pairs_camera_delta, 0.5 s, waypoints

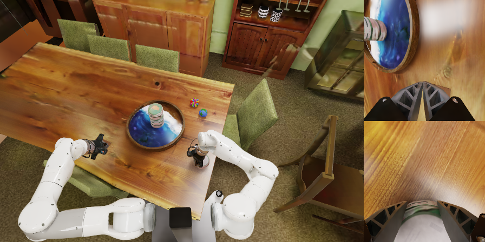R 84 265 1299, -20 57 80, -15 -82 55, 44. L -447 149 1186, 23 9 97, -34 94 -1, 0. Camera 1259, -2 -56 -83

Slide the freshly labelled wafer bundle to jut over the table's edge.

R: position x=+61 y=-11 z=+0 rotation rx=-0.1 ry=+0.3 rz=+0.1 grip=-1 | L: rotation rx=+0.1 ry=+0.0 rz=+0.0
